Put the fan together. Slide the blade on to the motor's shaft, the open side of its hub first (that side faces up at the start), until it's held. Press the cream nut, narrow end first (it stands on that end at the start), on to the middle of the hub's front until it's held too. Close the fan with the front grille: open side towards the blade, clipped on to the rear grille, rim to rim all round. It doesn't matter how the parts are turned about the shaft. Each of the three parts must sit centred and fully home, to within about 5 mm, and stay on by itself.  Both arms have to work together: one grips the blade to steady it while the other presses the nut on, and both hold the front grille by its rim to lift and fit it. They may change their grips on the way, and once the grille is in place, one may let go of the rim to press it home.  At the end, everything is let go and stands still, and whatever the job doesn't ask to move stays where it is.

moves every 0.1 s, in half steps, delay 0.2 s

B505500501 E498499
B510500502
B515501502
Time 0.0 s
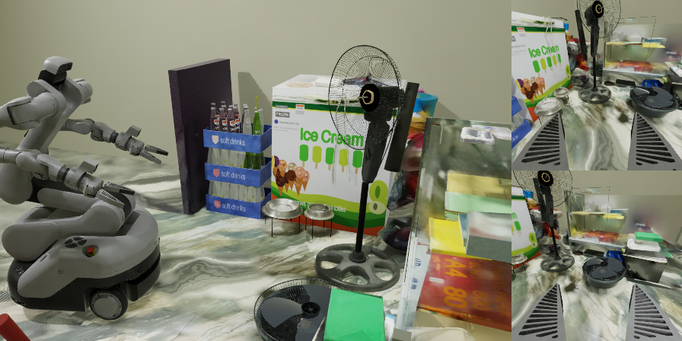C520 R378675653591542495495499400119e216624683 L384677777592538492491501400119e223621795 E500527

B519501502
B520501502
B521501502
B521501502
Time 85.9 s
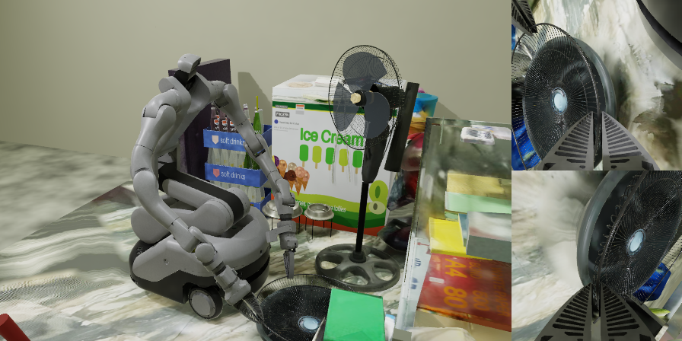C520 R503782601561576479579445527011e391664652 L533779673506584446473553580011e505655782 E519521

R506408501510498498490 L501410496493498506490
R507414505508496498490 L491414504490498510490
R508420509508494498490 L480418512489496517490
R509428514510492500490 L468420521487496523490
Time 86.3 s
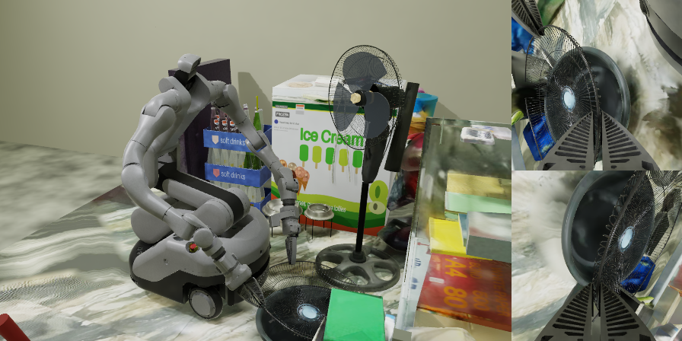C520 R505761600563576484577441523010e383657645 L534758672502581441469557576011e507653795 E519521

R512432516512490499490 L462422524485494528490
R518432517512492499490 L459420529485494528491
R524426515512492499490 L463418528485494528491
R526426517514492499490 L467416527483494528491
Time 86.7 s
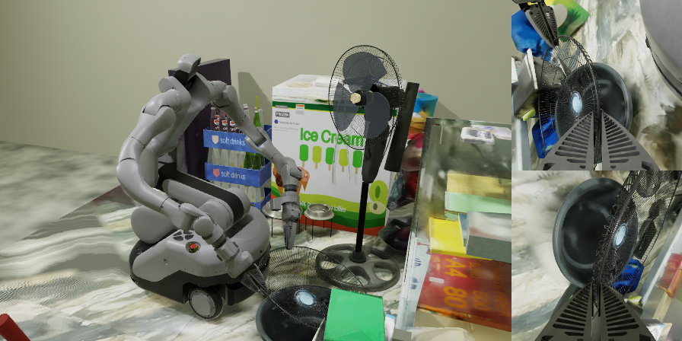C520 R506748603563577493577440521010e382653640 L529741676492574433455557569010e505650806 E519521

R530424514515494501490 L469414527483492526492
R532426514516496501491 L471410525483492524492
R538424514516498499491 L473414526485492524492
R538426516516498501491 L477414525485490524492
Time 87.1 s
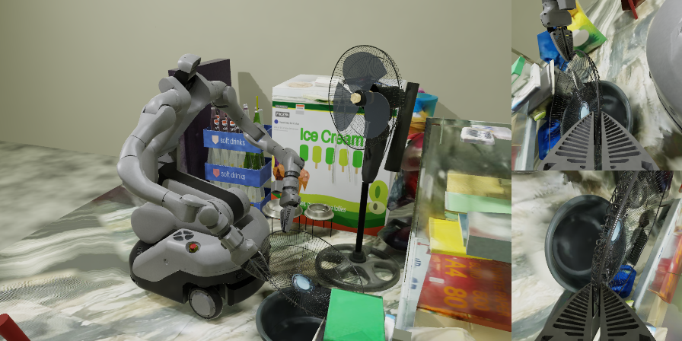C520 R510735607561579503578439518010e387649635 L525723680485563424441556558009e502647818 E519521

R541428518518500500490 L481414525485490524493
R543430517518502500490 L485416524486490521493
R543432519519504502490 L489416525486490521493
R540442516519504504490 L488422519488490519493
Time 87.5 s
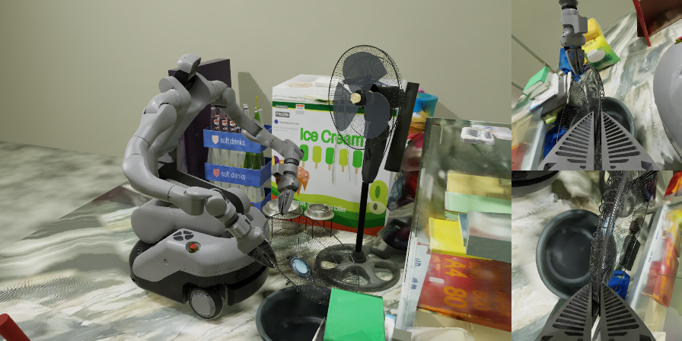C520 R515723611559580512579440510011e394648632 L523703684482551416429552547008e498644827 E519521

R537450512519506504490 L488430513491492516493
R528460506515506501490 L490450508492496512493
R522468508519508502490 L495448503494496511494
R517474511524510505490 L494436501492496512494
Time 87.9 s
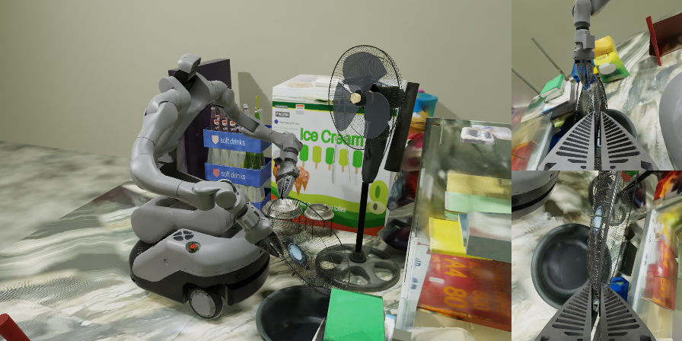C520 R520714614556580520582443500012e402647630 L522688686483542411421548538007e494641833 E519521

R518476506517508503490e521482485 L494452499494498509494
R516480507519508504490e517478484 L496456499496498509495
R513472505524512507490 L499438496494496511495
R518470506526514507490 L501432494494498509495
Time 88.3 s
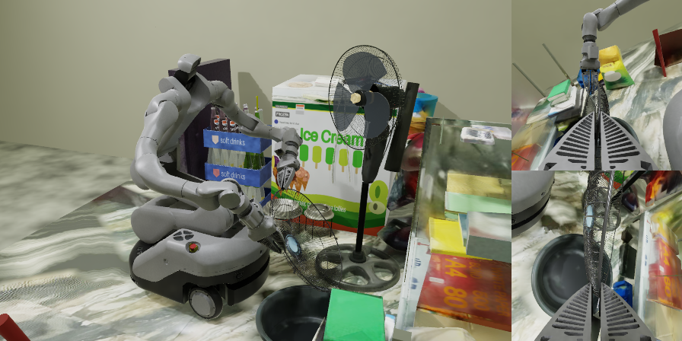C520 R521713617552580529585449488012e407645629 L523678686483537409417545534006e493639835 E519521

R513482512524516509490 L503438493496498509496
R508488519525516511490e506484489 L508436490495500507496
R505490522525516511494e499480486 L510438490497500507496
R503478512522518510495 L512442489497500507496
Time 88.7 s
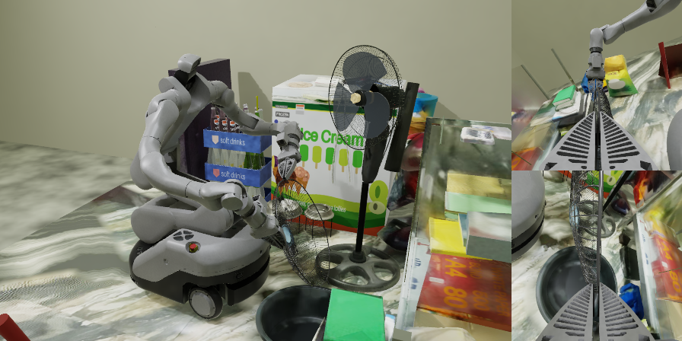C520 R523710621549579537587460470005e411643628 L524665684482533407414541531005e495638835 E519521

R499484515521516512500 L512446489497502505496
R497494515514510507500 L507464492
R499496513512510508496e489484488 L509468492497502503496
R495498515514510509496e486480484 L506468491
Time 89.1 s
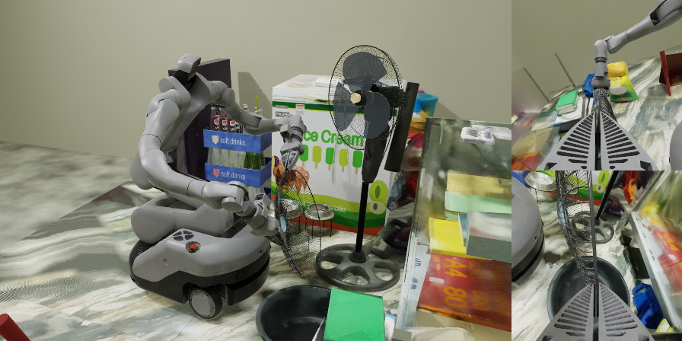C520 R523707623547577542585471457005e410641626 L526657683481531407413539531005e498637833 E519521

R497488507511510506495 L508468490499502504496
R502486502507508503495 L505478495
R497494507507506505495 L503482495
R496496509507506505495 L501482496498502502496
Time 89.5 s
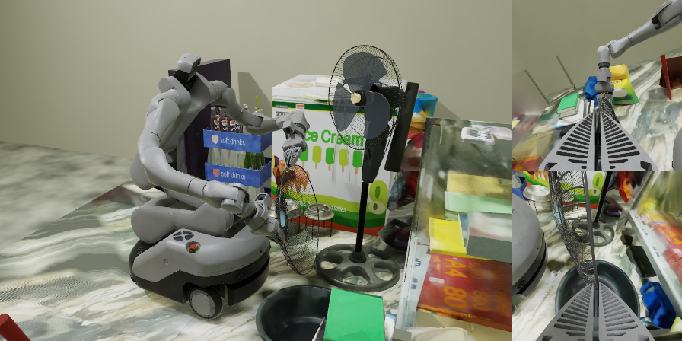C520 R523707626546576545584480449005e409639625 L528652681479530407413537531005e500636831 E519521

R494496509507506505495e489480488 L501482496
R494498509507504505495e489478486 L501484496499504504496
R500488498505504503495 L501484496
R505486497504506501495 L505482497
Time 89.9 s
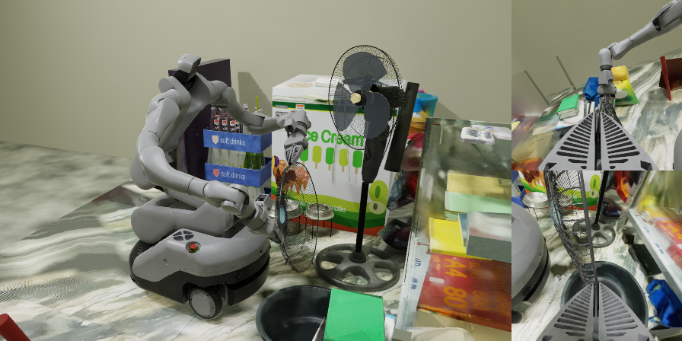C520 R521709629544576548583486446005e408638624 L529650680478530407413536533006e502636830 E519521

R498492502505506503495 L502486498
R498494502 L500488498
L498492498
Re494488493 L498494498e505490503
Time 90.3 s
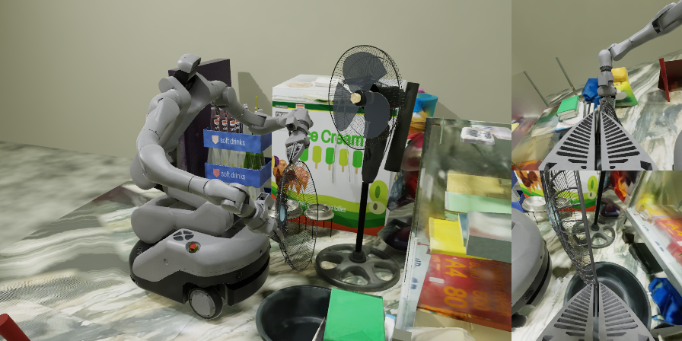C520 R522707628544576548582488443005e407637623 L530648680477530407413536533006e503635829 E519521

Re494488493 L496494501e503490503
R503488495 L500492502
R503490497 L500492500
R502492498 L500494500
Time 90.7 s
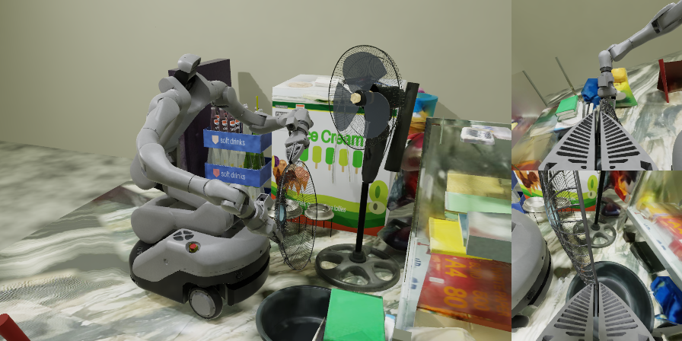C520 R521708629544576548581490443005e407636622 L529648680477530407412535533006e504635829 E519521

R502492498 L500494500
R502492500 L500494500
R502492500 L500494500
R502492500 L500494500
R502494500 L500494500
R502494498 L500494500
R502494498 L498496500
R502494498
R500494498
R500496498
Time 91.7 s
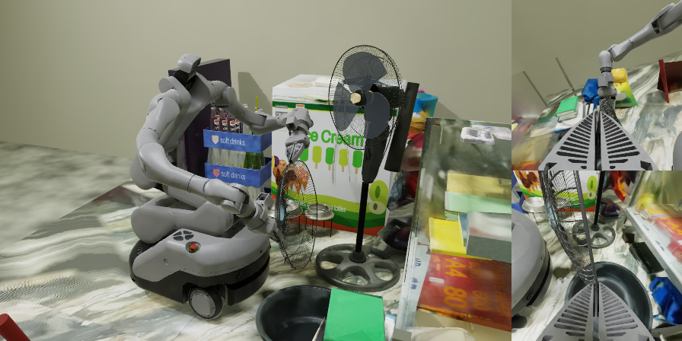C520 R522707629544576548581489443005e407635622 L529648680477529407412535533005e504634829 E519521

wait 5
R500498500502500500540
R500498500502500500540
R502498502500500500540
R503498503500500500530
R503498503500500500521
R500500502500500500509
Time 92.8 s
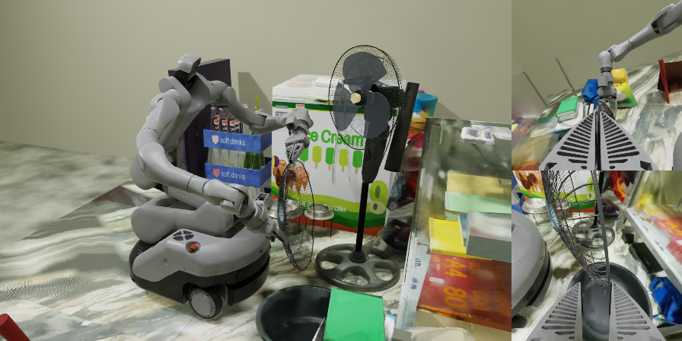C520 R521707628544575549581489443055e407635622 L529647680477529407412535533005e504634829 E519521

hold
hold
hold
hold
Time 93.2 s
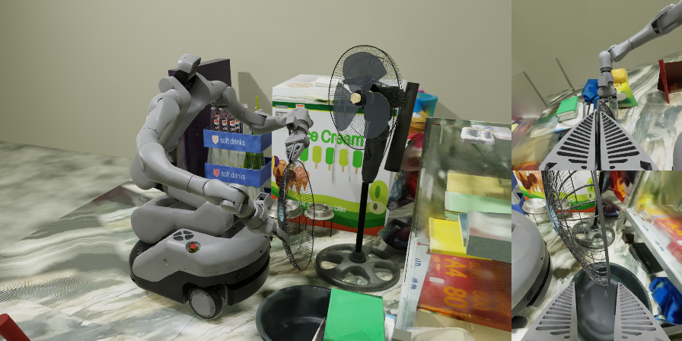C520 R521707628544575549581489443068e407635622 L529647680477529407412535533005e504634829 E519521

R489488478
R476478454
R481472459502502498500 L514476516500494500496
R492472481 L525452529498488500496
R494480493502502500500e488480490 L521458530500488500496
R501482514506504501500e484480491 L516464529502490502496
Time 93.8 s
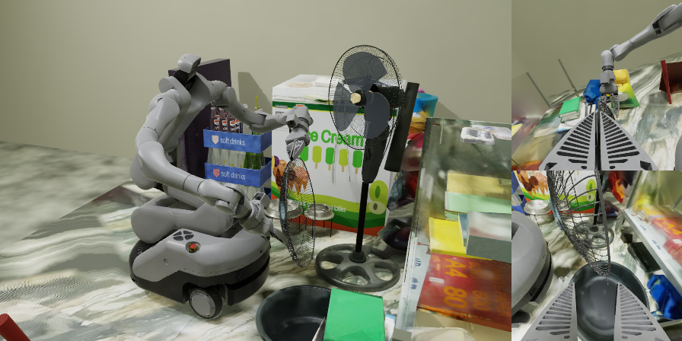C520 R518703623545575549581490442068e406634621 L531643681480528406412536530005e503633831 E519521

R514472526508506498500 L523456532502488502496
R513478530508506500500 L523460530502488502496
R513488542508506500500 L520466528502488502496
R520486557510508500500 L522462528502488502496
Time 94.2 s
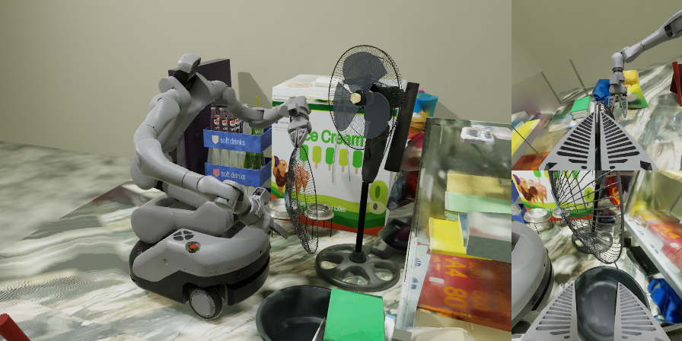C520 R520699627547572552579492439068e404631620 L536633687488528405410537523005e500629836 E519521

R521486567513508501500 L523458530502488502496
R508494539507504503500 L514478517500492502496
R510494539506504501500 L514478517500492502496
R520488553510506500500 L520466524500490502496
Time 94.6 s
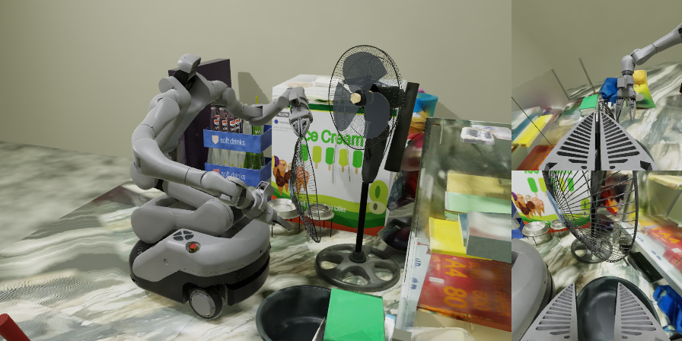C520 R524695638549568555576497435068e401631620 L541623693496528404408537515005e498626839 E519521

R522488567513506501500 L524458528502488500496
R514494544508504500500 L516476517502492502496
R514492548508504500500 L516474519502492502496
R521488559510506500500 L522458526500490500496
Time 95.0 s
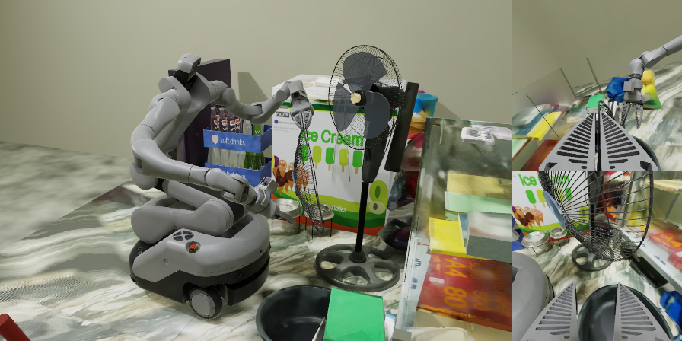C520 R529692648552564557573501432068e400632620 L544617697501529404407536509005e497624841 E519521

R525484570512506499500 L527452529500488500496
R514492548508504500500 L516470519500492500496
R515492550508504500500 L518468519500492500496
R523488560511506502500 L523460524500488500496
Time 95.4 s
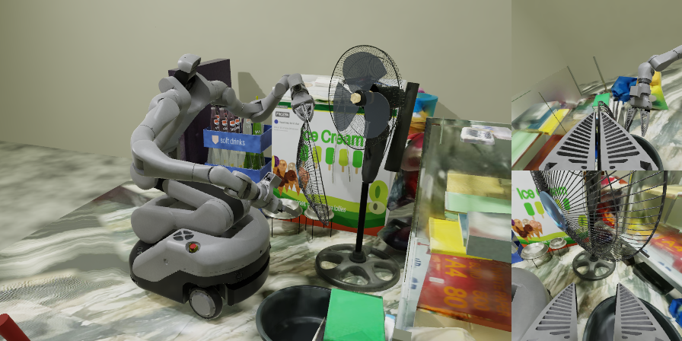C520 R533689657554560559571505429068e400633621 L548610701507528404407536504005e497622842 E519521

R526486572513506501500e510530516 L529450529500486500496
R517490550508504500500e505526515 L518468519502492500496
R510498557511504502500 L519466521502492500496
R520490563512506499500 L526458527500488500496
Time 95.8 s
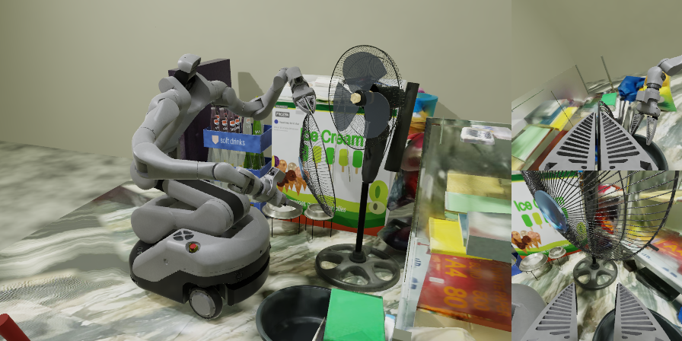C520 R538685668557556560567510427068e401636623 L552601706514528405407536497005e497619843 E519521

R524486573514506499500 L531450530500486500496
R515492550510504500500 L521466520500492500496
R515490550508502500500 L523464522500492498496
R523486560510506500500 L526456527500488500496
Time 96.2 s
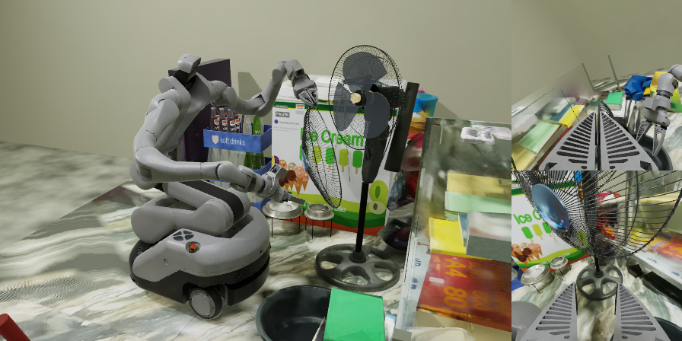C520 R542683678560552561564515425068e402640625 L555595710519529406407536492005e498616844 E519521

R526482574512506499500 L529448533500486500496
R513490552508502500500 L521464522500490500496
R515488552510504500500 L523462524500490500496
R523486560512506499500e517536531 L526456527500490500496
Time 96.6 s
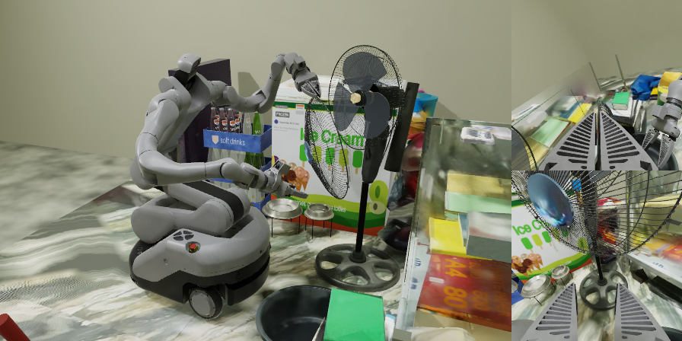C520 R547680689562548562562520424068e405644628 L559587714526529408408536486005e498611844 E519521

R524484575514506499500e521542539 L531446532500486498496
R514492554510504500500 L521462522500490500496
R513490552508504500500 L520462524500492500496
R523484560510506500500 L527456529500488500496
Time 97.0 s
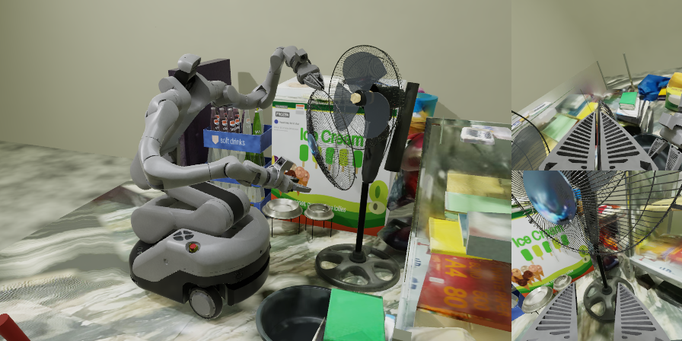C520 R551677699565543563558525423068e408649633 L564579718532529410409537480005e499606845 E519521

R524482575515504501500 L529448533500486500496
R514490554511502502500 L521464522500490500496
R515490552508504500500 L522462524500490498496
R522488563510506500500 L525456529500490500496
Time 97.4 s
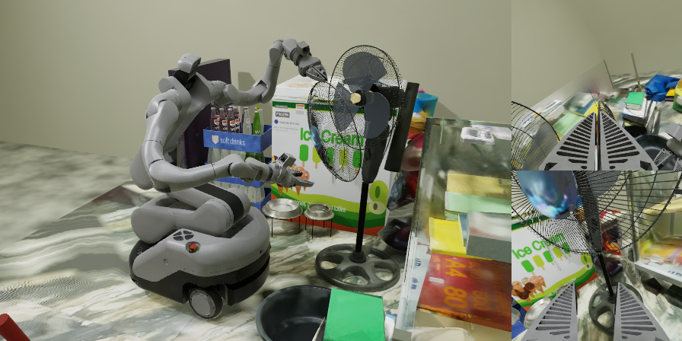C520 R556674709568538563555530422068e411654638 L568572723538529412411536474005e498599845 E519521

R521484577514506499500 L532446534500486498496
R514488554510502500500e514528544 L522460526500490498496
R514486556510502500500e514528548 L520460526500490498496
R521486561512506499500 L524456528500488500496
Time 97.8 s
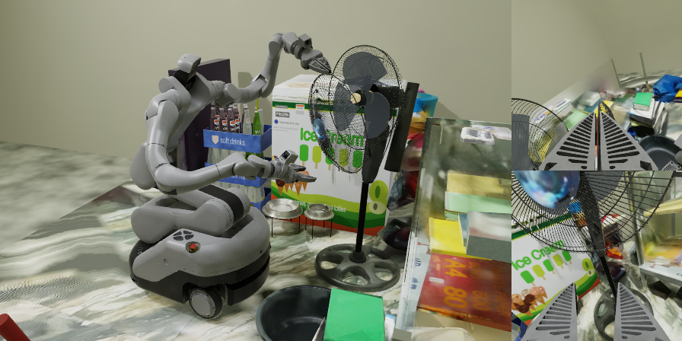C520 R560670721570533563552536423068e415659646 L573563728544528415413537467005e496591846 E519521

R524484573514508499500 L530444535500486500496
R517490550508504500500 L520454528500490498496e494468499
R513488552510504500500 L508464519497496495496e505496497
R517486562512508499500 L502478510
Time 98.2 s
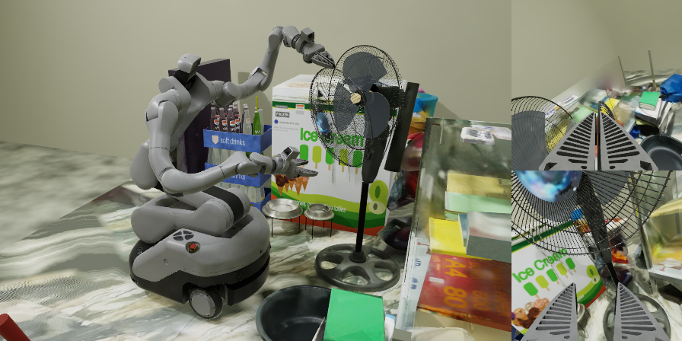C520 R564668730573529562549541423068e418664654 L577558731548530418414536463005e494584846 E519521

R518482576514508499500 L505498503
R512486548510504500500 L507502503
R510486549510504500500 L505498503
R513486561512508499500 L505498503e517508494
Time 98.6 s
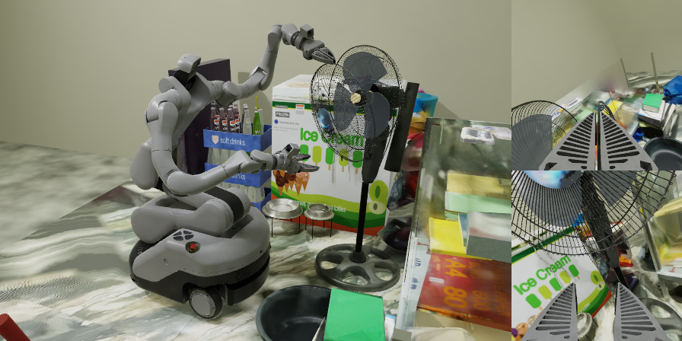C520 R567665741575525561546547424068e420667663 L577555732550528418415537462005e495584846 E519521

R512482575514508499500e497518580 L505498503e521510491
R509486549510506498500e497512560 L501490504
R505486552512506499500 L501492506
R509486561514508499500 L503498505
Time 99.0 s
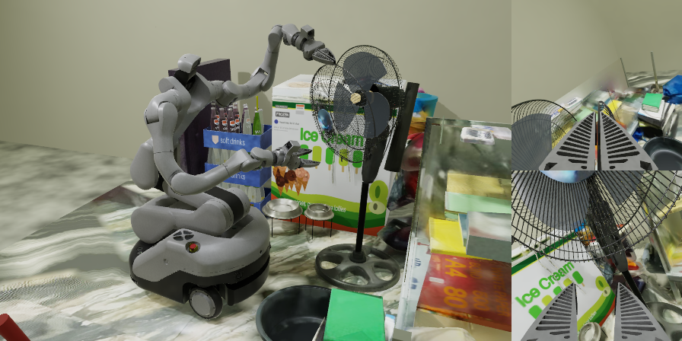C520 R570662753578519559543553426068e420670675 L577555732549528418415537462005e496585845 E519521

R507482572516508499500 L505498505
R507486550510506500500 L505498505
R505488542508506500500 L505498505e513504495
R506490538508506500500 L505498505e513506493
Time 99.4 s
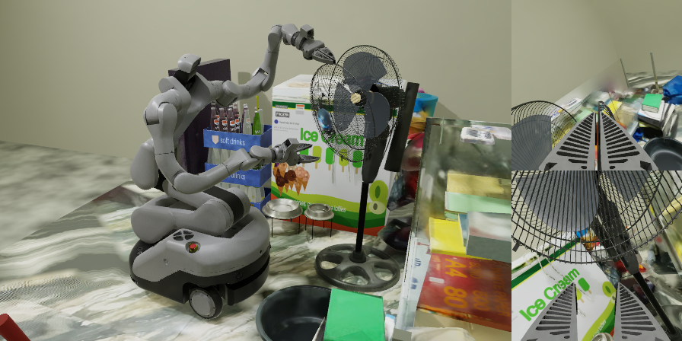C520 R571659764581514557539559429068e419671685 L577555732549528418415537462005e497586845 E519521

R504490538508504500500 L501494504
R504492528506504499500 L503496505
R503494524506504499500 L505498505
R502496520 L505500505
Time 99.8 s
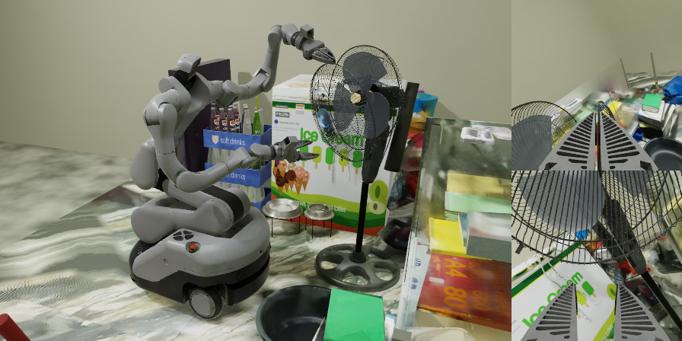C520 R572657770583511555537562431068e419671692 L577555732549528418415537462005e498587844 E519521

R501496516 L505498505
R503496512502502500500e495498524 L506498507
R503496512e493498524 L506498507
R501498512504502501500 L506498507
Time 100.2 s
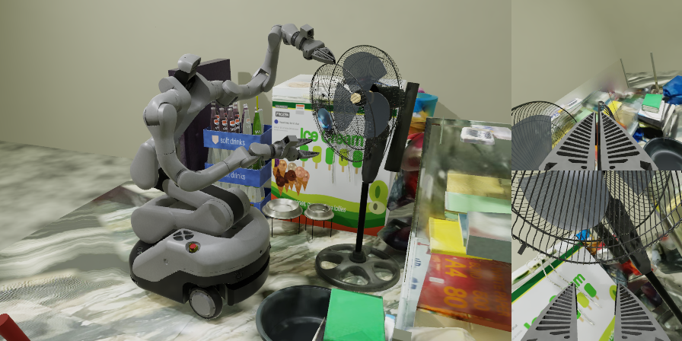C520 R573657772583510554537563432068e419671695 L577555732549528418415537462005e498587844 E519521

R501498512 L508498507
R502498510 L508500507
R501498506 L505500505
L505500505
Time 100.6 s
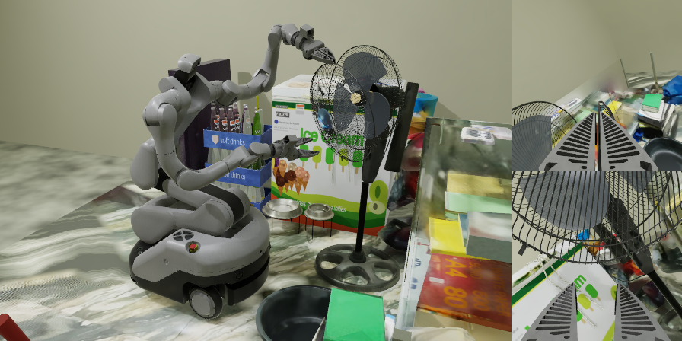C520 R573656774584510554536565432068e418670698 L577555732549528418415537462005e498587844 E519521

L505498505
L505498505
L505500505
L505498505
L506498507
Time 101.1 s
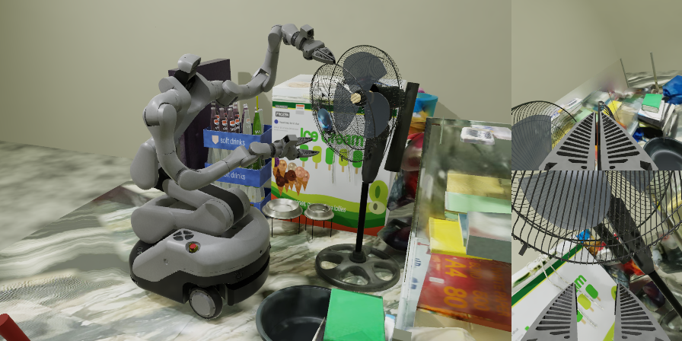C520 R573656775584510553536565432068e419670699 L577555732549528418415537462005e498587844 E519521

L505500505
L505500505
L505500505
L505500505
L505500505
L505500505
R524494509 L505500505
R551488520 L505498505
R564474523 L505498503
R566470523 L503498503
R561472518 L503498503
R556472513 L503496503
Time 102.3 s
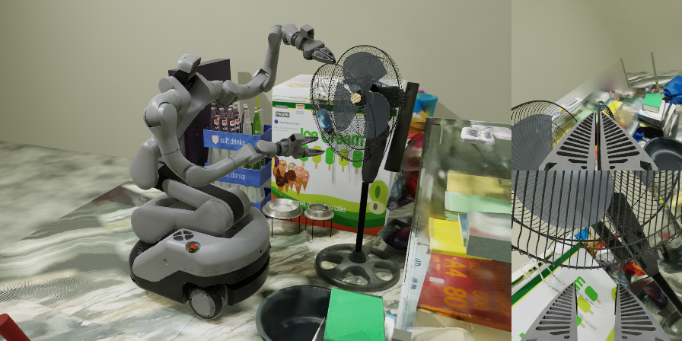C520 R582656779584511553535565432068e426667702 L577555732549528418415537462005e498587844 E519521

R544474503499500496500 L500494508498498498496
R533476493497500495500 L497490513496498499496
R524482480490500492500e529492465 L494490520491500498496
R520486471485498489500e529496453 L492486528485500495496
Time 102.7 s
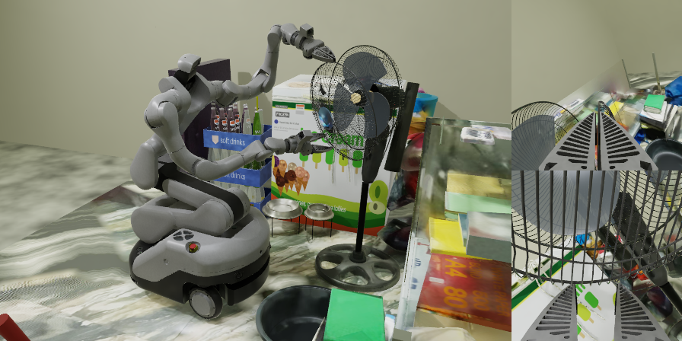C520 R591652781584510554536564432068e436662704 L577553734551526418416537460005e499590844 E519521

R520490461481500490500 L492494528483500496496
R518492461481500490500 L489500527483500497496
R514492470484498491500 L500496529485500499496
R515492474486496493500 L510496527488500503496e485528507
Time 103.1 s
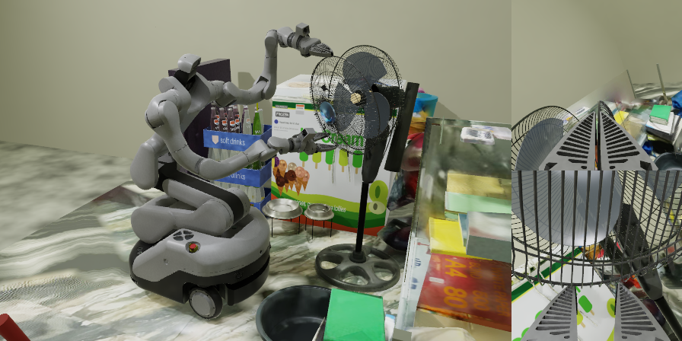C520 R595650776584510553540554426068e440661698 L575547741553512416419537454005e499600845 E519521

R514490481489496496500 L524496526489500504496e482508512
R513492483492498500500 L536498523491500506496
R513492485492498502500e523488473 L540498524491500508496
R513490485494498501500e525486472 L540492526493498508496
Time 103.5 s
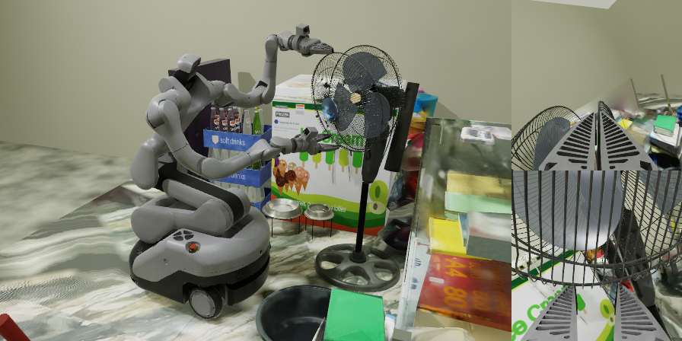C520 R596650774583512554543547423068e443659694 L579545747554506416419532451005e498605845 E519521

R515490484494498499500 L543492528493498506496
R515488483494498499500 L541490530491498506496
R513486485494498499500 L541492530491498506496
R513486485494498501500 L541490530491498506496e495484503
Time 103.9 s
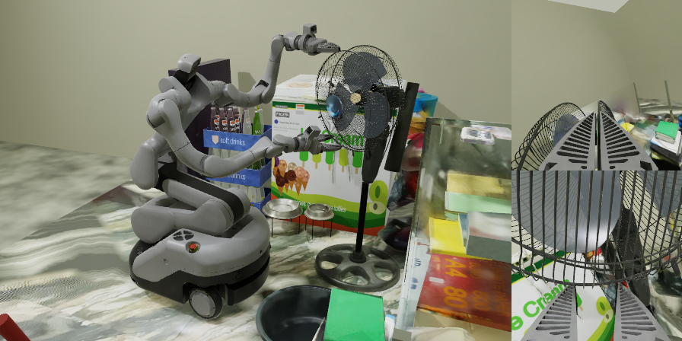C520 R598650773582516555544544422068e446658691 L586544751554505416418526449005e498603846 E519521

R510486488 L527492521e493486506
R510488488496498501500 L522496516497498503496
R510490488 L526498517495498503496
R510488488496498499500 L527496519495500503496
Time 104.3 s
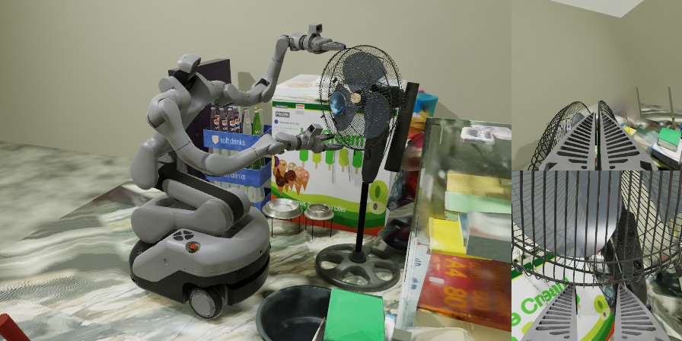C520 R600650772581519555544542421069e449656689 L593542757555502416418520447005e497601846 E519521

R506488491 L515496511
R506486491 L512494510498498500496
R506488491 L515496511498498502496
R506488491498500500500e513490483 L515496513
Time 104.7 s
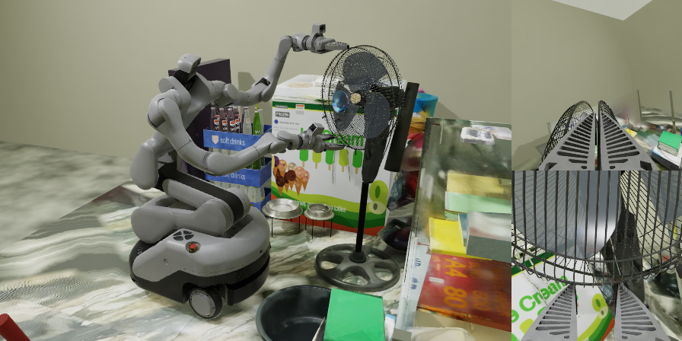C520 R601649771581520556545540420069e451654688 L596541759555500416417517446005e498600846 E519521

R506488491e512490481 L510496510498500500496e507502496
R508488490 L509496506496500501496e509506494
R507488492 L510496508
R505490495 L510498510
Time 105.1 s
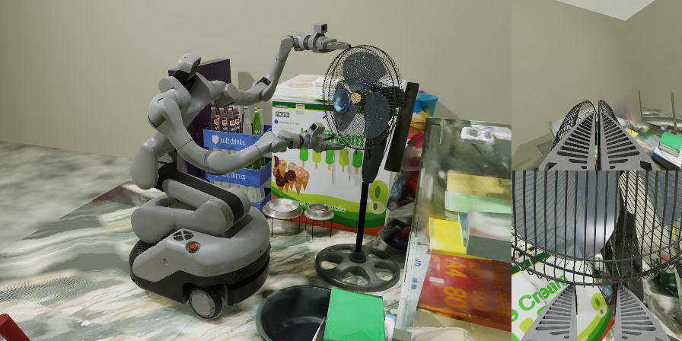C520 R601649770581521555545539420069e452653686 L598541761555500416418516446005e498600845 E519521

R503490495498498500500 L510498508498498502496
R503490495 L505498505
R503490495
R503492495
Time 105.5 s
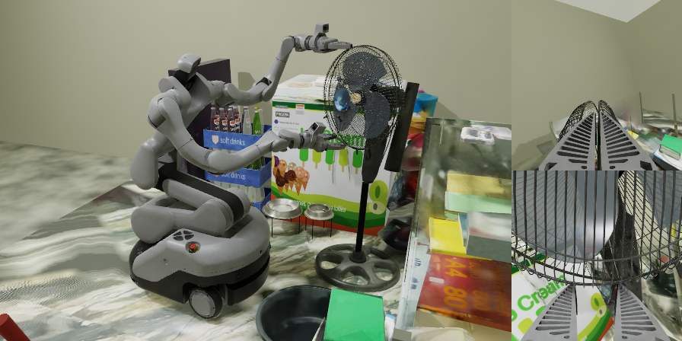C520 R602649770580522556545538420069e453653686 L600540762556499417418514445005e499600845 E519521

R501492496
R501492496
R503492495
R503492495
R503492495
R501490496
R501490496
R501492496
R503492495
R503492495
R502494498
R502494498
R502494498
R502494498
R502494498
R502494498
R502494498
R500494500
R500494500
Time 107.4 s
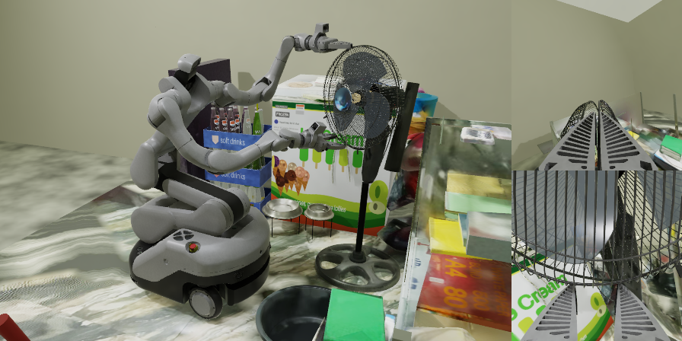C520 R602649769580522556545538420069e453652685 L600540762556499417418514445005e499600845 E519521

R500496500
R500496500
R500494502
R500494502
R500496500
R500496500
R503494503 L505498503
R506494507 L510498508
R508494509 L512498510
R506492509 L510496510
R506492509 L508496510
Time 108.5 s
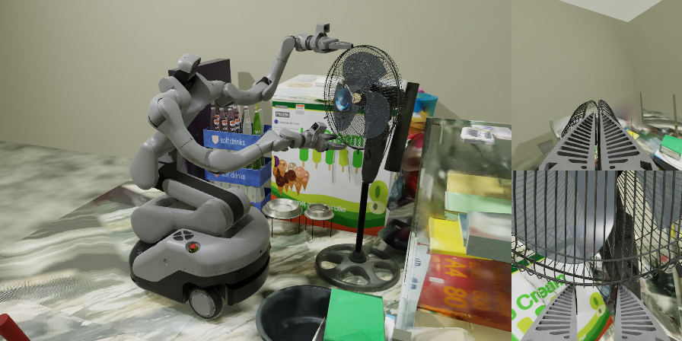C520 R603649769580523556545538419069e454652685 L601541762556500417418514445005e499599845 E519521

R506494509 L510498510e509504494
R506494509 L512498510e513506493
R504494509 L508496507
R501496506 L501494506
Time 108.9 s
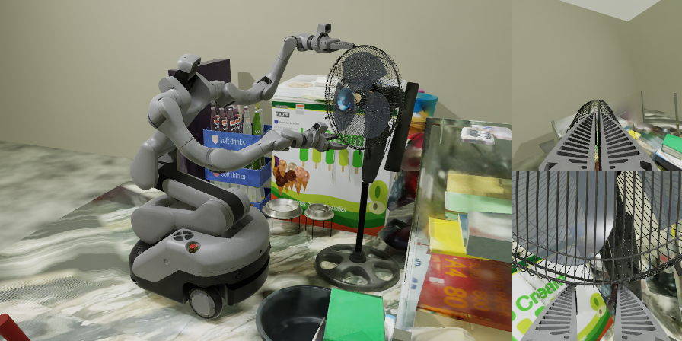C520 R604649770580522556545539420069e455651686 L603541764556500417418514445005e499598845 E519521

R501496506 L501494506
R501496506 L501496504
R501496506 L501496504
R499496504 L501496504
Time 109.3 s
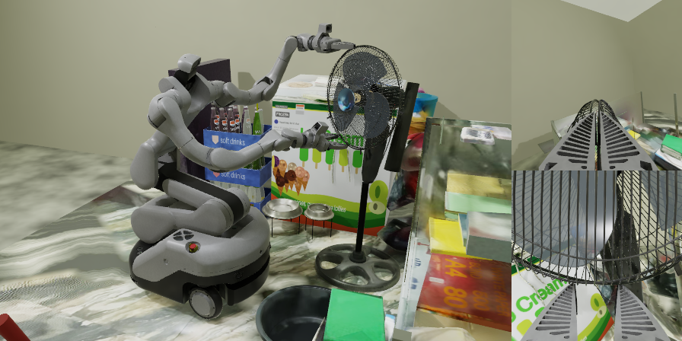C520 R604649770580522556545539420069e455651687 L604541764556500417418514445005e500599844 E519521

R499496504 L501496504
R499494504 L501496504
R499494504 L501496504
R499496504 L501496504
R499496504 L501496504
R499496504 L501496504
R499496504 L500496502
R499494504
R499494504
R499496504
R501496504
